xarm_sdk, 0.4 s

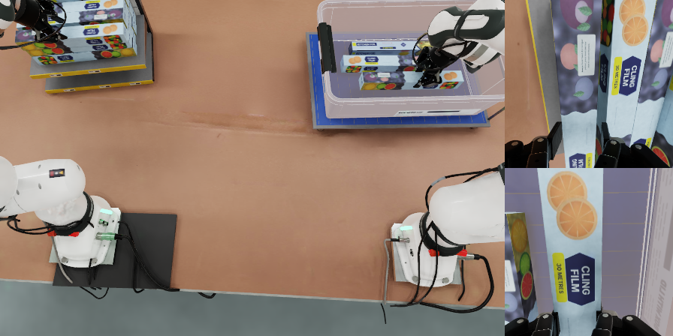R 499 -514 120, -5 20 -98, -100 -9 3, 37. L 523 611 265, 34 -23 -91, 94 16 31, 48. Camera -196 -1 1142, 33 1 -94, 5 -100 0
right.set_servo_cartesian([498.9, -513.7, 120.0, 178.0, 11.6, -85.4])
right.set_gripper_position(354)
left.set_servo_cartesian([522.5, 611.3, 264.9, 161.4, 15.6, 94.5])
left.set_gripper_position(456)

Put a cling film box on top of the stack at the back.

right.set_servo_cartesian([499.2, -511.6, 216.8, 179.7, 11.8, -85.2])
right.set_gripper_position(2)
left.set_servo_cartesian([519.7, 609.6, 254.5, 152.2, 14.1, 92.2])
left.set_gripper_position(815)
